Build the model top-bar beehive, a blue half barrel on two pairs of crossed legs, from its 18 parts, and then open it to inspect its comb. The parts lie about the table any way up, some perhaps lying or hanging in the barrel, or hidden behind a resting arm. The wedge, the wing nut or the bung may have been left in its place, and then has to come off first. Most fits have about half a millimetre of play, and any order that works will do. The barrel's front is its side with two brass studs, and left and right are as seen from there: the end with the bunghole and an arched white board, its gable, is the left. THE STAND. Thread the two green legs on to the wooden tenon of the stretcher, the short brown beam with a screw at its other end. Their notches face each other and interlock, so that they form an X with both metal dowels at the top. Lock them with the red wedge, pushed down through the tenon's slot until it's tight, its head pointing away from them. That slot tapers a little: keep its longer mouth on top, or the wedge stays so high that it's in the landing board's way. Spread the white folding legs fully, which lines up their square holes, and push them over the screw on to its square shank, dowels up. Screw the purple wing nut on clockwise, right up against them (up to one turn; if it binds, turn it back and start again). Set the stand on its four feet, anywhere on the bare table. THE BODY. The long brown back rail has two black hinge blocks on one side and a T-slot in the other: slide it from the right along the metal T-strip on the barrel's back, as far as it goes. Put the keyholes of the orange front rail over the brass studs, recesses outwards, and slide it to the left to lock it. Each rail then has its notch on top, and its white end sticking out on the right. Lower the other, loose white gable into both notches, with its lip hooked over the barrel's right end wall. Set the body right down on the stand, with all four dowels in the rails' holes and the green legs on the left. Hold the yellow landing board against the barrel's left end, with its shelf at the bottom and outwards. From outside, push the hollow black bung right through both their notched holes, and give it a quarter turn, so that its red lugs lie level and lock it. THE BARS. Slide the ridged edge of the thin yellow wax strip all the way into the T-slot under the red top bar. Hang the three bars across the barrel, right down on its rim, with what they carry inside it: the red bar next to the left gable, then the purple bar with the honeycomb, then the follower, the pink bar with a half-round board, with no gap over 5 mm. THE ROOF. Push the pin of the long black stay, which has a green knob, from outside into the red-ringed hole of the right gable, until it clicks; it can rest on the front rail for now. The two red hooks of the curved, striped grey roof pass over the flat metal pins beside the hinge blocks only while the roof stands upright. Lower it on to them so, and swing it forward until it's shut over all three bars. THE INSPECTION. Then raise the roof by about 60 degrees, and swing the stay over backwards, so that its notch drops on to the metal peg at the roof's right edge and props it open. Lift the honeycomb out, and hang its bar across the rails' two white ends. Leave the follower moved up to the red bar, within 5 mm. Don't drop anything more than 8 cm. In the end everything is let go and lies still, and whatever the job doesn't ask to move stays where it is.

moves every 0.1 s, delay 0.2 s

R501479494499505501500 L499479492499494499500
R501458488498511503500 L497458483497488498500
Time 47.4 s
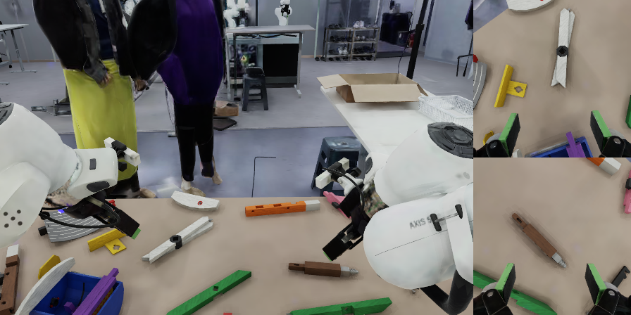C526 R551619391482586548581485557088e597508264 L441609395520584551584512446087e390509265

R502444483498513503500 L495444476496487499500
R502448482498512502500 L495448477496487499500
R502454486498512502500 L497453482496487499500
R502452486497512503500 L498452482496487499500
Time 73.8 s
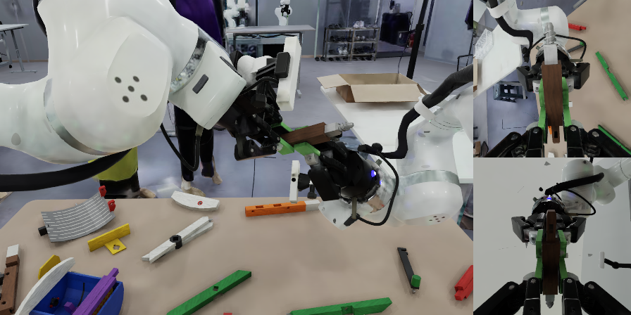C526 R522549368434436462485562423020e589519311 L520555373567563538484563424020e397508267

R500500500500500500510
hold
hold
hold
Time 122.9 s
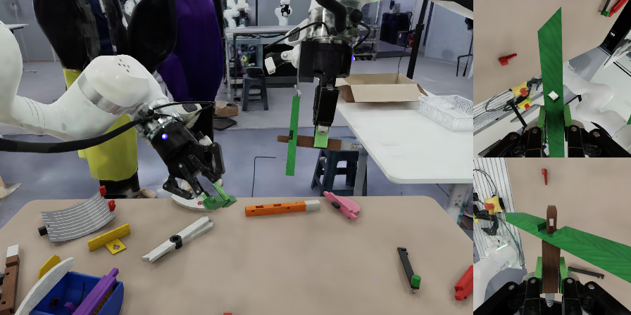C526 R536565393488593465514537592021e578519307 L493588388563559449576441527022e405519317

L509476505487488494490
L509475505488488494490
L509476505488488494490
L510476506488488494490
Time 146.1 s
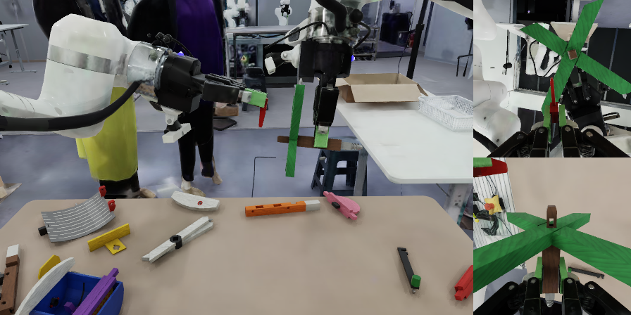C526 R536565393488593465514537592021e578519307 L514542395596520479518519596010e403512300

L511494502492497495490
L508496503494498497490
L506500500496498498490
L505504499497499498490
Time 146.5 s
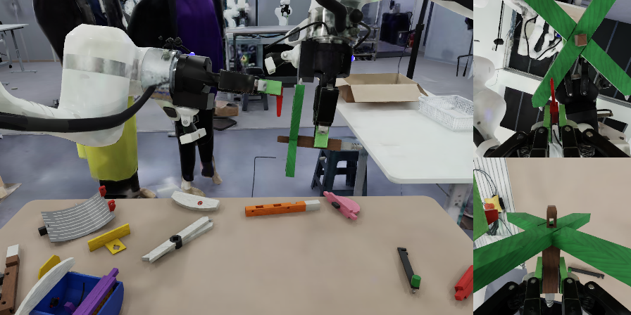C526 R536565393488593465514537592021e578519307 L519539396598510481515531594010e404512301

L504507498497499498490
L504507498497499498490
L503506498497499498490
L503504499
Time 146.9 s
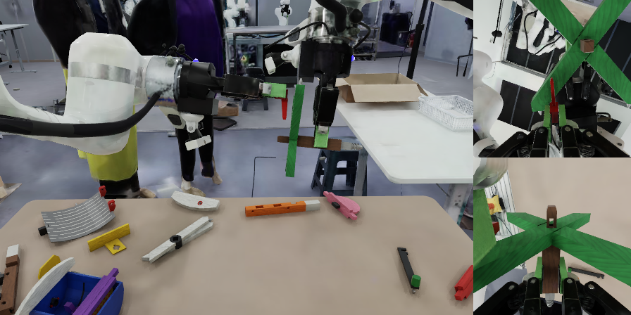C526 R536565393488593465514537592021e578519307 L521541395598506482515535592010e404512301

hold
hold
hold
hold
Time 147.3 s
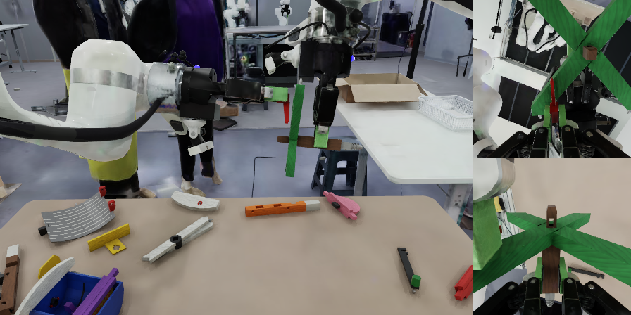C526 R536565393488593465514537592021e578519307 L521542394598505482515537592010e405512301

L503505510501499501490
L505509518501499502490
L504508514
L503506511501501501490
L502505509
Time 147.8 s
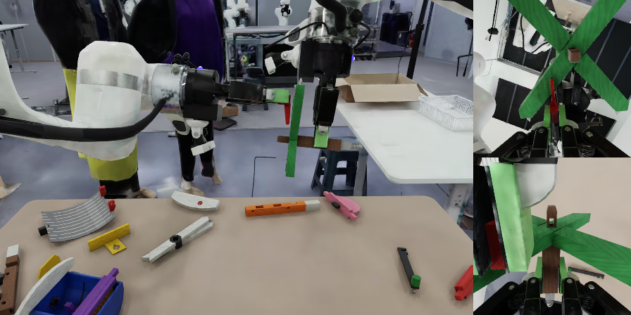C526 R536565393488593465514537592021e578519307 L523545400598507484513536592010e405514305

L503507511501500502490
L503506509
L501504502
L499506499
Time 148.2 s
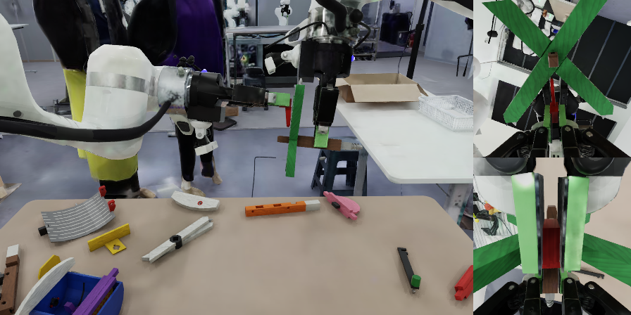C526 R536565393488593465514537592021e578519307 L524547403598508484513535593010e406515308

L498509497
L499507497
L499506497
L499504498
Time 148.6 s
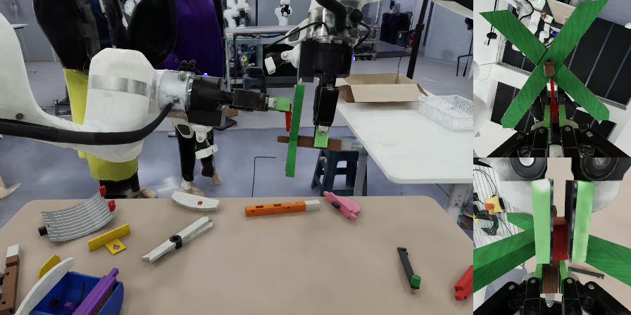C526 R536565393488593465514537592021e578519307 L524550403598509484512535593010e407516309

L499501499
hold
hold
hold
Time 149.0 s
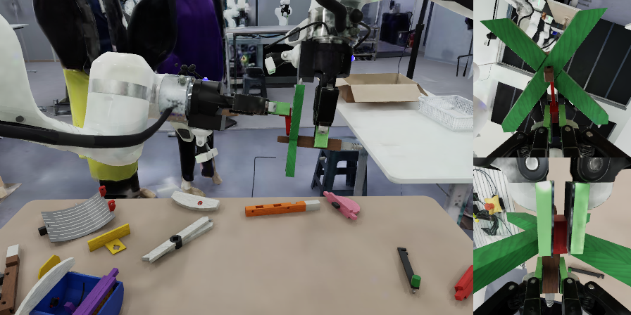C526 R536565393488593465514537592021e578519307 L524551402598509484512535593010e407516309

hold
L499500498499501500490
L498500497
L498500498
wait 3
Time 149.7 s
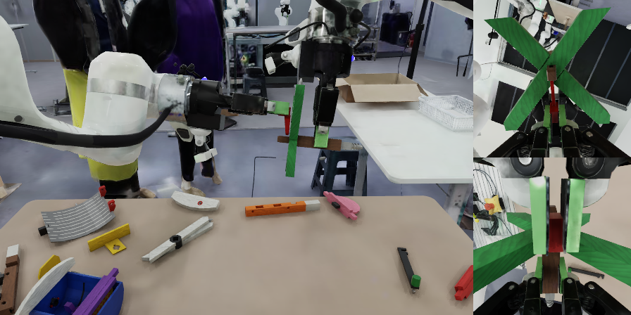C526 R536565393488593465514537592021e578519307 L523550402598509483513536592010e406516309

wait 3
L501501501500501499490
L501501501
L501501502
L501500502
hold
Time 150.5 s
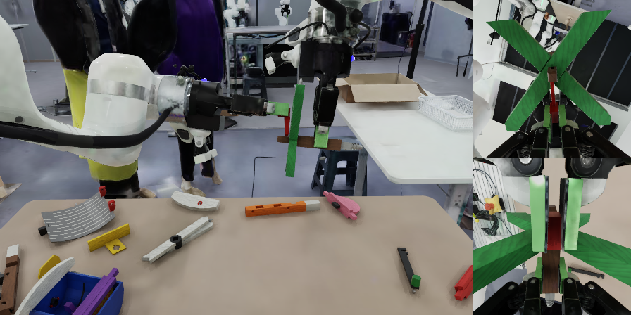C526 R536565393488593465514537592021e578519307 L523551402598508482514536592010e406516309

hold
hold
hold
hold
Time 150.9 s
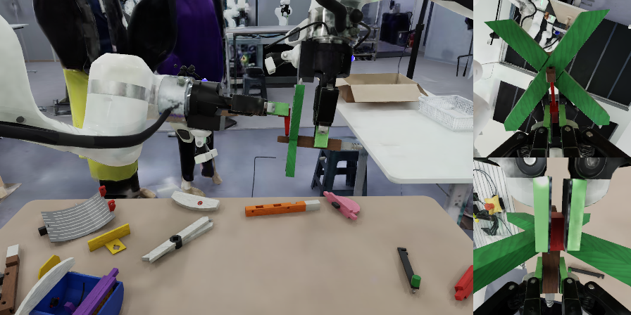C526 R536565393488593465514537592021e578519307 L523551402598508482514536592010e407516310

L500502499
L500504498
L500506497
L499505498
L499503499
L499502499
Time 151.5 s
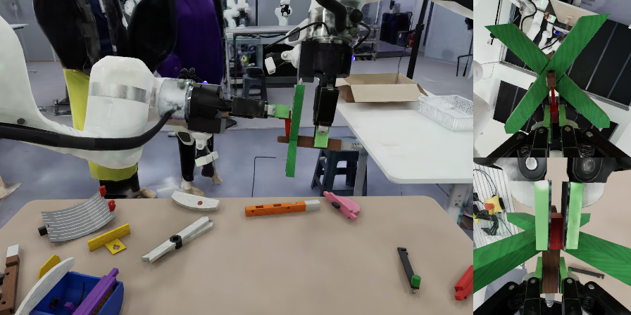C526 R536565393488593465514537592021e578519307 L523552401598508482514536592010e407516310

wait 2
L499504498499499500490
L498508496
L498509496
L499507497
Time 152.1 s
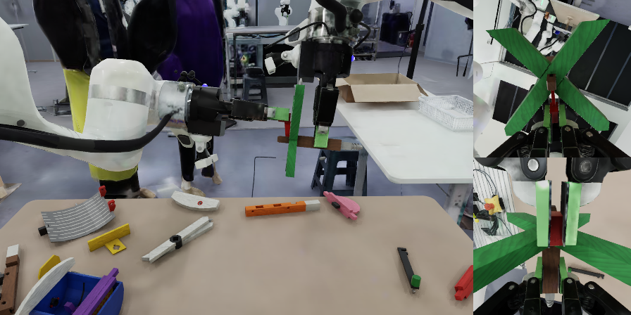C526 R536565393488593465514537592021e578519307 L523554401598507482514537592010e407516309

L500504498
L500505498
L500506497
L500506497
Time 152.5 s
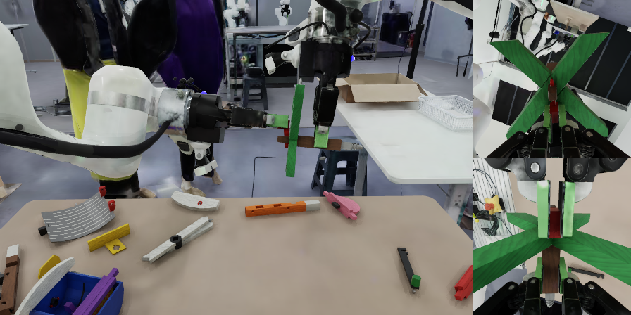C526 R536565393488593465514537592021e578519307 L523556400598507482514537592010e406516309

L499506497
L499505498
L500504498
L500503499
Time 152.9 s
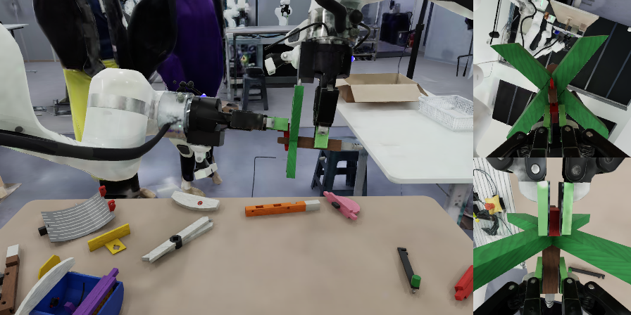C526 R536566393489593464514537592021e578519307 L523557399598507482514537592010e406516309

L500503499
L500503499
L500503499
L500503499
L500503499
L500502499
hold
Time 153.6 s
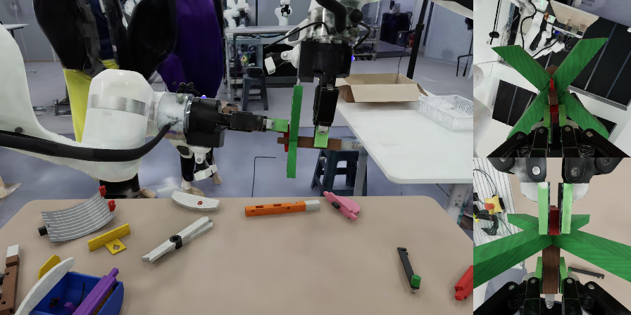C526 R536566393489593465514537592021e578519307 L523558399598507483514537592010e406516309

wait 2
L500501499500500501514
L500501499500500501512
L500501499500500501512
R500502499 L500494502
R500502499 L500494503
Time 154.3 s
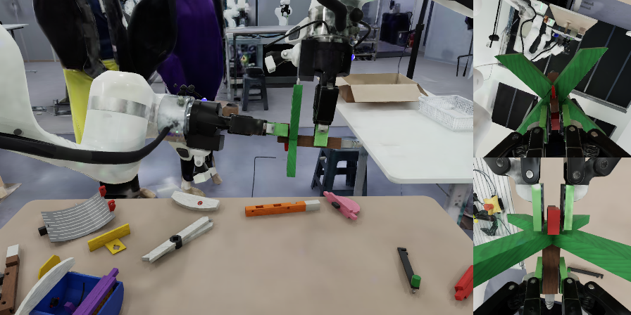C526 R536565394488593465514536592021e578519307 L523560398598509482513537592022e406515308

L500495502
L500495502
L500495502
L500494502
L500494502
L500496502
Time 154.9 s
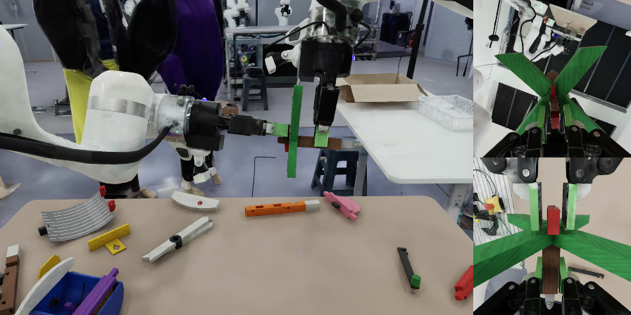C526 R536565393488593465514537592021e578519307 L523559398598509483513536592022e406515308

L500496502
L500495502
L494495503500500498500
L490495504
L488495503
L493496501
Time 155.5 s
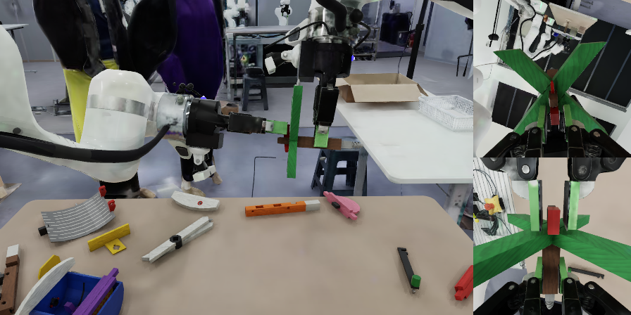C526 R536565393488593465514537592021e578519307 L521559399598508483513536592022e406515308

L495496500
L494497501
L492496501
L492496501
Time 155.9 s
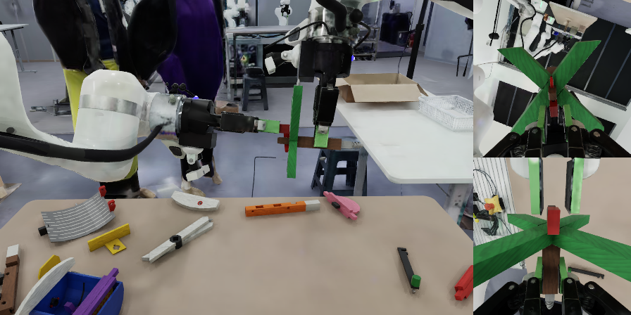C526 R536565393488593465514537592021e578519307 L518558400598508483513536592022e405515308

L492496501
L495496501
L498496500
L500497500
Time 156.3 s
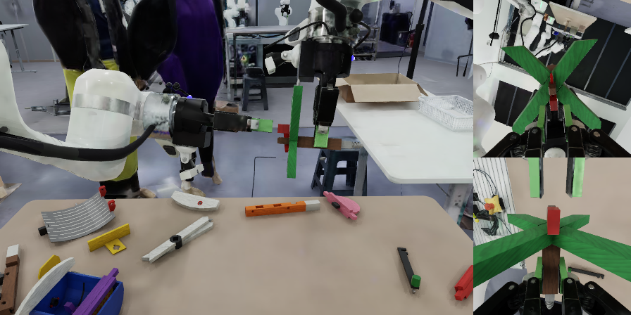C526 R536565393488593465514537592021e578519307 L515558400598508483513536592022e405515307

L500497500
L500497501
L500497501
L500497501
L500497501
L500497501
L500497501
L499498500
hold
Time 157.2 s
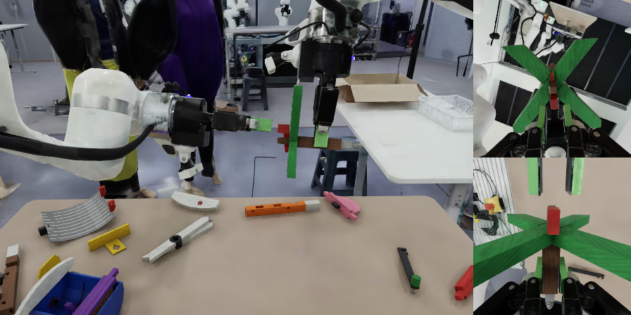C526 R536565393488593465514537592021e578519307 L516557400598508483514536592022e404515307

hold
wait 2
L495506502505506501500
L489514504510511502500
L485518508512514503500
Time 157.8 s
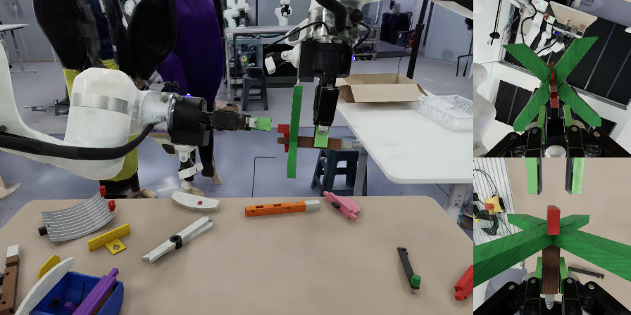C526 R536565393488593465514537592021e578519307 L515558400598508480516533593022e404516310

L486518508513514503500
L488515505513514504500
L486516506513513503500
L485517507513513503506
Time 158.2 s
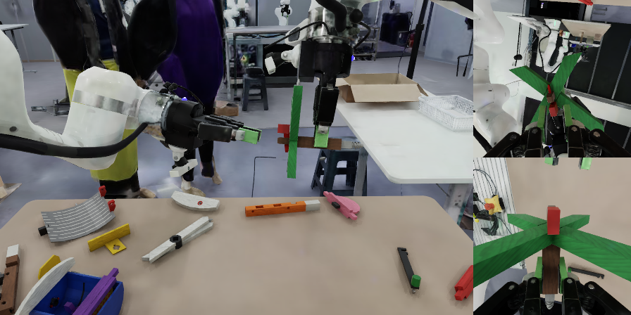C526 R536565393488593465514537592021e578519307 L509565402591518464533517593022e405521319

L486517506513513503506
L487516506513514504507
L486517507512514503500
L485517508512514503500
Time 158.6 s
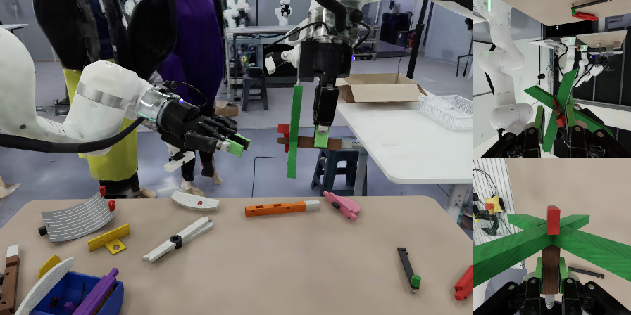C526 R536565393488593465514537592021e578519307 L503572404582530452550501586028e405527327

L485517507513513503500
L486517507513513504500
L486517506513513504500
L486518507513514503506
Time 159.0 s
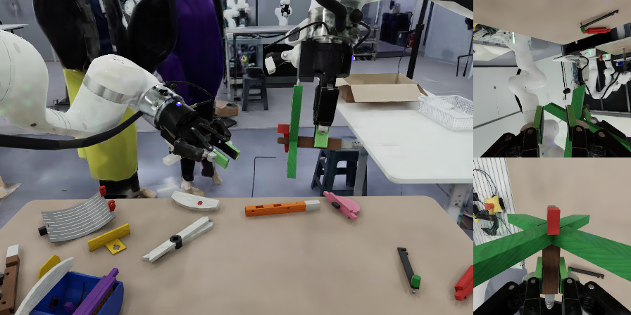C526 R536565393488593465514537592021e578519307 L496579406570543443566489574030e407534335

L485518508513514503506
L485517508513513504506
L486518507513513504500
L486518506513513503500
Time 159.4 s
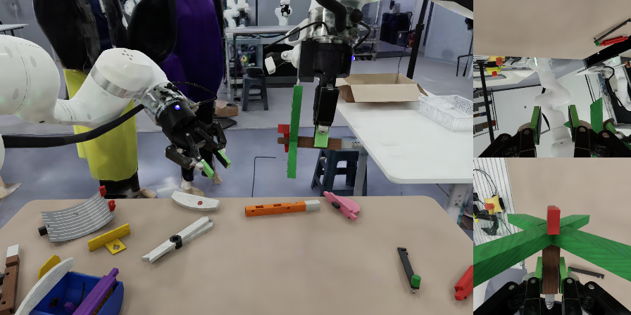C526 R536565393488593465514537592021e578519307 L490586409557557440580479556037e409541340

L486518507513513503500
L485518508513513503500
L485518507513513504500
L486519507513513504506
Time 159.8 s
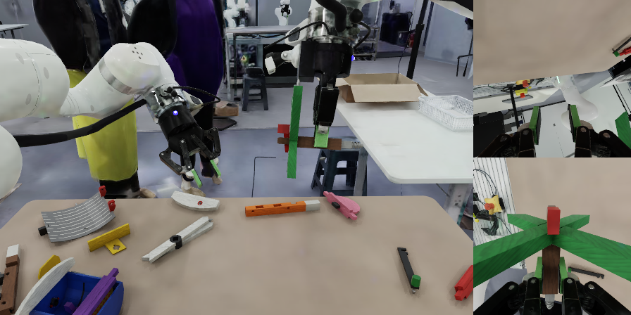C526 R536565393488593465514537592021e578519307 L484594412543570443590474535038e412544341

L487519507513513503506
L487519506513513503506
L486519506513513503500
L486520506514513503500
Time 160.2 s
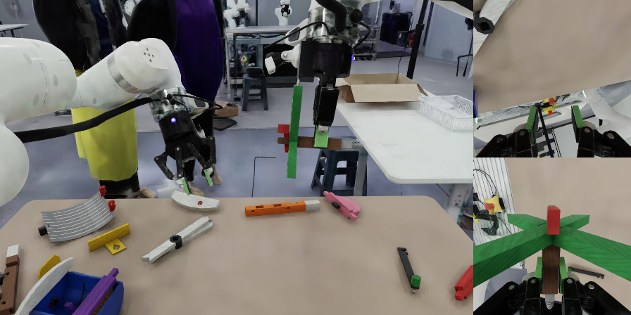C526 R536565393488593465514537592021e578519307 L478601414529582450596474512044e414542340

L486520506514513503500
L486520505513513503500
L487520505513513503500
L488521506513513503500
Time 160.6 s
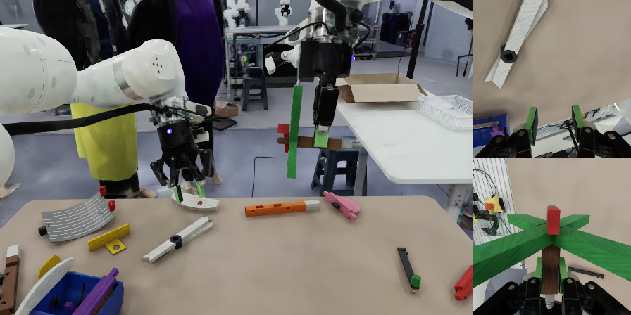C526 R536565393488593465514537592021e578519307 L472609416516591462597477488046e414536334

L488521505514513503500
L488520505514513503500
L488520505514513503500
L490520505513513503500
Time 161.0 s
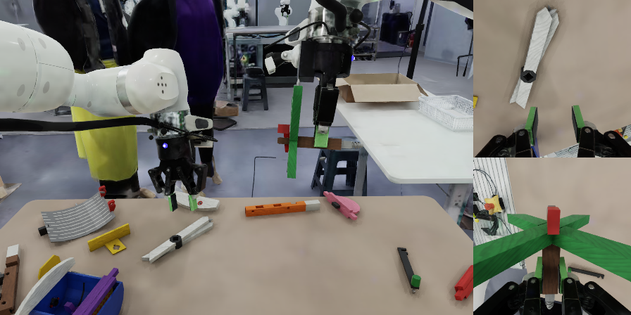C526 R536565393488593465514537592021e578519307 L467617419507597478593486465046e414530328

L492518504511511503500
L494513503508507502500
L495510502506505501500
L497508502504504500500
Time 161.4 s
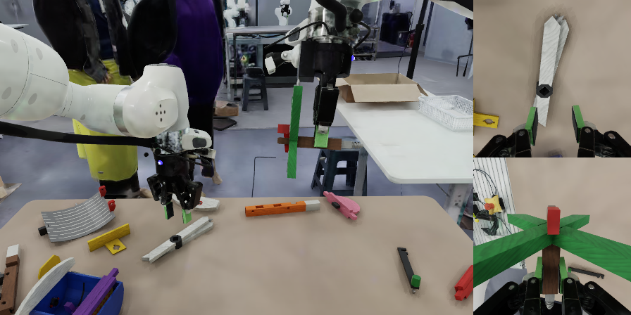C526 R536565393488593465514537592021e578519307 L464624420501600493587496450046e413526323

L498509501503503501500
L499507502503503501500
L499507502503503501500
L499507502503503500500
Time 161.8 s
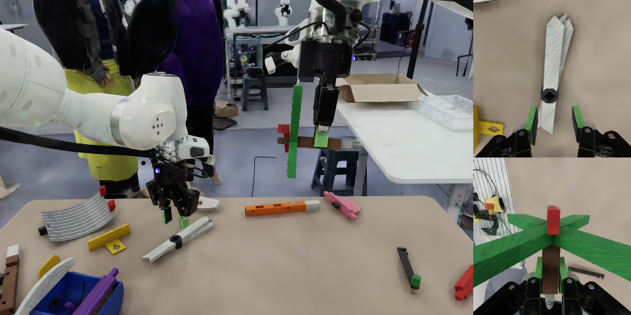C526 R536565393488593465514537592021e578519307 L463628421499600497584499446046e413524322

L498507502503503500500
L499504501503502500500
hold
hold
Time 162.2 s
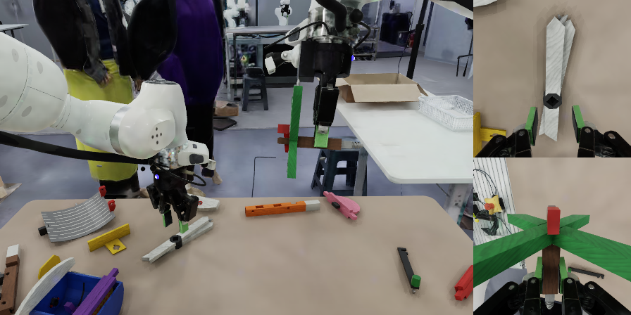C526 R536565393488593465514537592021e578519307 L462631421499600500582501443046e413524321

hold
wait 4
L499507500
L498513499
L499512499
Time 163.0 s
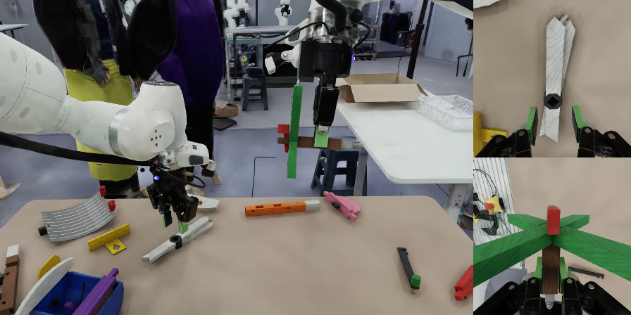C526 R536565393488593465514537592021e578519307 L462631421499600501582501443046e413524321

L500509500
L500507500
L500509500
L500506501
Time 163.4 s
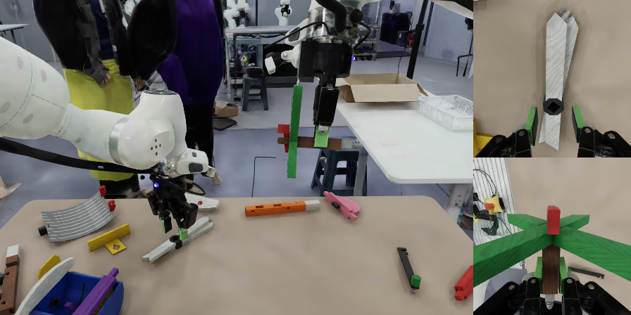C526 R536565393488593465514537592021e578519307 L462635421499600501582501443046e413525322

L500504501
L500505500
L500508500
L500507501
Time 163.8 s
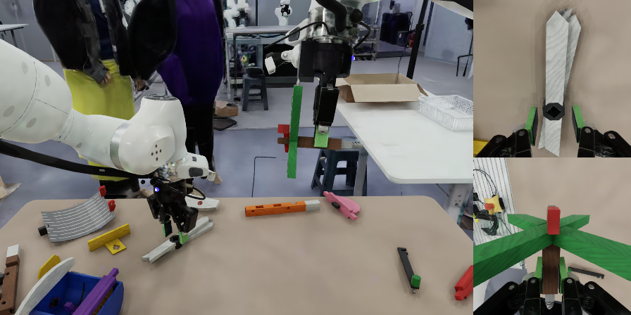C526 R536565393488593465514537592021e578519307 L461638421499600501582501443046e414525323

L500503501
hold
L500499500500499500460
L500499500500499500460
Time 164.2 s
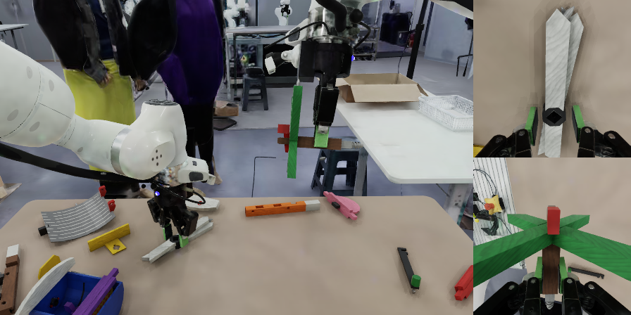C526 R536565393488593465514537592021e578519307 L461640421499600501582501443046e414526323

L500500500500500500460
L500500500500500500467
L500500500500500500471
L500500500500500500471
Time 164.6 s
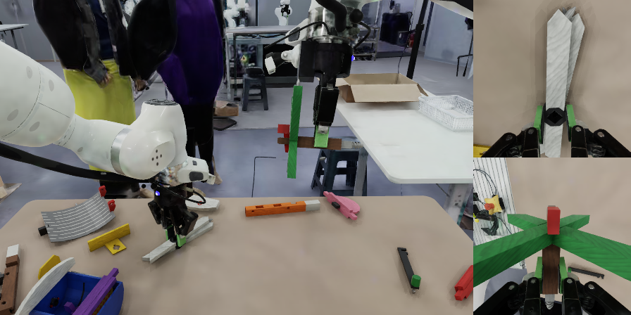C526 R536565393488593465514537592021e577519307 L461640421499600501583501444029e414526323

L500500500500500500471
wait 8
R497501500496507498490
R495502499492514495490
R494503500491516494490
R494501501492516494490
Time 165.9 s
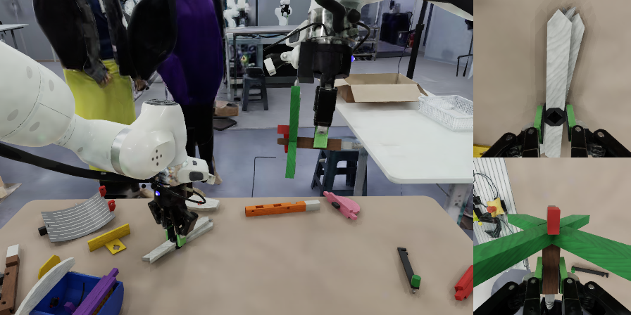C526 R536566393488591461525541588021e577520309 L461640421499600501583501444029e414526323

R494499499492517495490
R494499499491517495490
R494502499491516495490
R493502499491516494490
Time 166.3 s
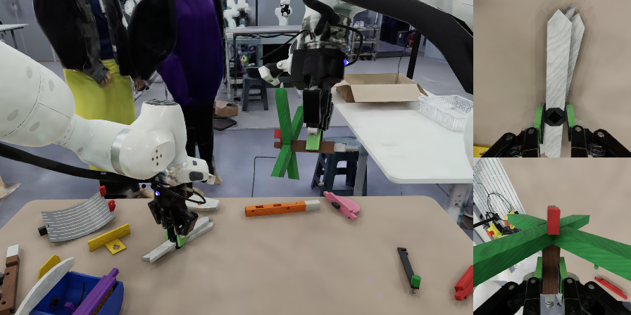C526 R534567393485587453549548573021e574525315 L461640421499600501583501444029e414526323

R493500499491516494490 L501485500501501500490
R493500500492516495490 L501470499
R496500500495509498490 L500474498
R497499499496507498490 L500477497502502500490
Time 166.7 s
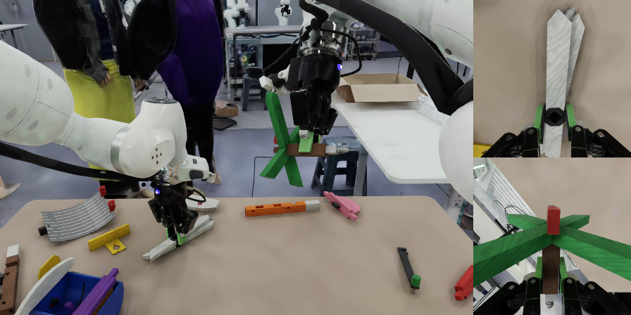C526 R531569393481582446569550552021e573529320 L462634421500600503582502443029e413525322

R497499498495509497490 L503477499504504499490
R496500500495511497490 L503463497506504499490
R498501501497507498490 L500473496503502500490
R496500499496506498490 L500479496503502500490
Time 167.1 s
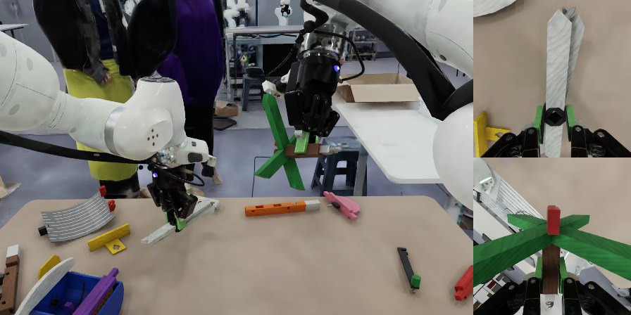C526 R530569392477580444577550540021e573530322 L463622421501600508580504440029e412521316

R495500499495509497490 L503477498504504500490
R495501500494511497490 L504463496505504500490
R498500500497507498490 L501475494503502500490
R497500499496507498490 L502480496503502500490
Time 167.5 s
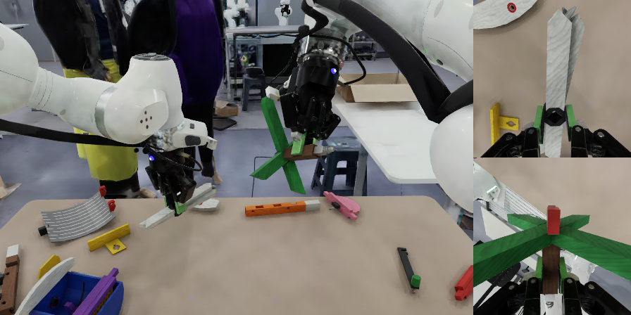C526 R529570392474577442583548527021e574531323 L464611419501599514577508437029e409517310

R496500499495509497490 L505476496504503500490
R496500499494511497490 L507463493505504500490
R498500500497507498490 L503475493502502500490
R496500500497506498490 L504481494502502500490
